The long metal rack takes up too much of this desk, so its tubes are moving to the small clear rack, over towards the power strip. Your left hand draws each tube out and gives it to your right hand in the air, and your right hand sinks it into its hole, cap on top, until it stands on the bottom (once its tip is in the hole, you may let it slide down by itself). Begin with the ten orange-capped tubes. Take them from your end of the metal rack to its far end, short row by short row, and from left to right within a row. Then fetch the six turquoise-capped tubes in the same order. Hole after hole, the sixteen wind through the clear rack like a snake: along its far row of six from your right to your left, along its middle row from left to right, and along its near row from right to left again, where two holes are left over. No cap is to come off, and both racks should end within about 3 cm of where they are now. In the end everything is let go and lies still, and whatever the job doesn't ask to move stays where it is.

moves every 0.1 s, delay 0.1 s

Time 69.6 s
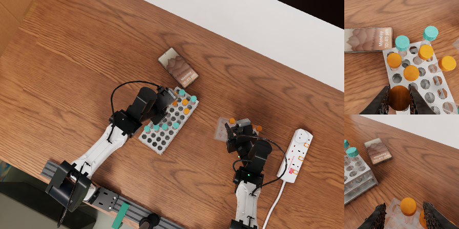C580 R556830299473545585596505528038 L498826318555572543563498422020

R488435487509493497500 L502434499505500496500
R485446482509492497500 L501440497503500497500
R483455479509491498500 L501443498503500497500
R481466475509490498500 L506450494504504497500
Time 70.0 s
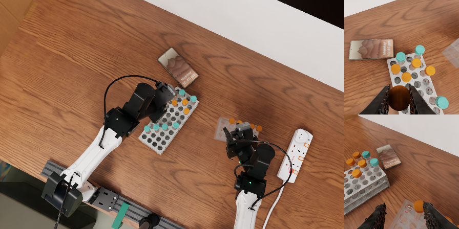C580 R552816293468544584594504533038 L498809317555571543563498422020

R478477472507489499500 L510457490504508497500
R477488468505488499500 L522468479503519498500
R476492468504488499500 L533475469503528498500
R478491470505489499500 L548482458504540498500
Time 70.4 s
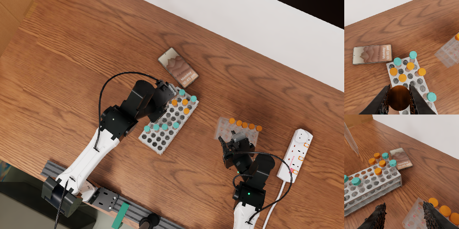C580 R547811285460541582591503542038 L500798314558571540556500417020

R478490472505489499500 L555490452503548499500
R481491476504490499500 L559494447502553500500
R482492480504491499500 L560494444503556499500
R483493490505493499500 L557495445503554497500
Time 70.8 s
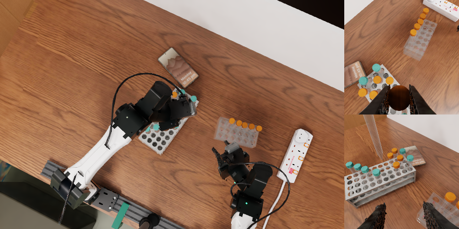C580 R541810277453540578586503551038 L516796301567573510515499401020

R482494498504495500500 L552498448503551496500
R482495507503497500500 L541502457502542495500
R481496512502497500500 L533504465501535495500
R486499514 L519505477499523496500
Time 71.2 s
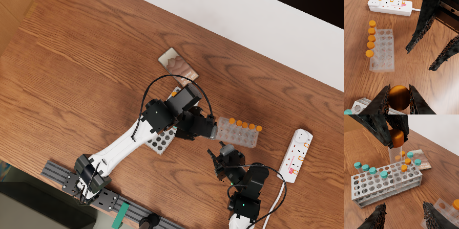C580 R536809277449538577583500555038 L531798286562575477468498405020

R490498515 L511505486498514497500
R494493512 L506502491498508497500
R497489509503502500500 L506498493498505497500
R499487507503502500500 L505497494498504497500
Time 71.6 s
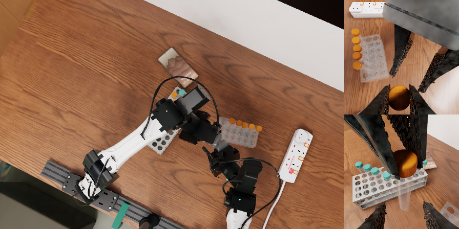C580 R533812279447540575583502556038 L533801282558575469455498411020

R498488506503502500500 L505498495498503498500
R498488506503501500500 L505498495497503498500
R498488506503501500500 L505497495497502498500
R499490504 L504498495498502498500
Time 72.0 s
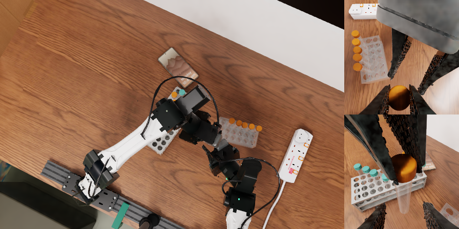C580 R533811280448539576583502556038 L534801282559575469454499411020

R499493503 L503499496
R499496501 L502499498
R500496501
R500498500
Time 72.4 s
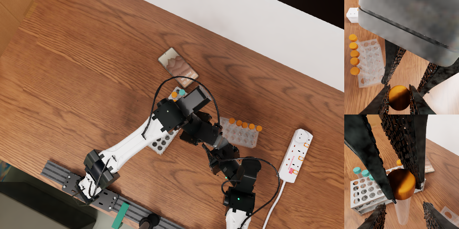C580 R533810281449538577584502555038 L534800281559573466453498412020

R500498500
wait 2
R499499499501500500495
R497499499501500500495
R497500499500500500492
R498501498499500500492
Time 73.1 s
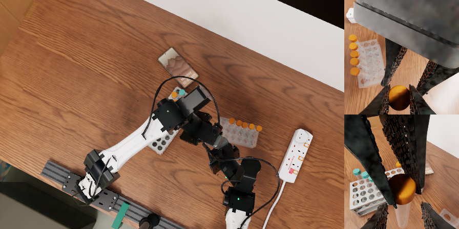C580 R533809281449537577583500555032 L534800281559573466453498412020

R500502498499500500492
R500502498499500500492
R500502498499500500492
R500502498499500500492
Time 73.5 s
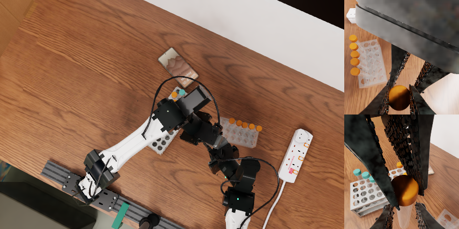C580 R532809281449537577583500555020 L534800281559573466453498412020

R500501498500500500492
R500501499500500500494
R500501499500500500494
R500501499500500500495
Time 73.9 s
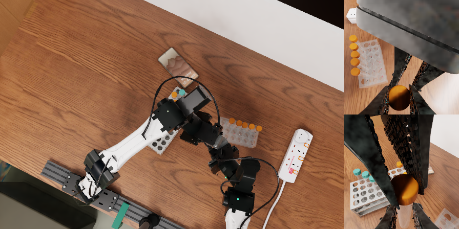C580 R532809281449537577584500555015 L534800281559573466453498412020

R500501499500500500495
R500501499500500500506
R499501499
hold
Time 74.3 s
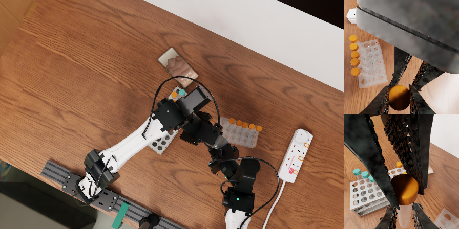C580 R532809281449537577584500555015 L534800281559573466452498412020

R499501499
R499502499 L500501500500500501514
R499502499 L500501500500500501513
R499502499 L500501501500500501507
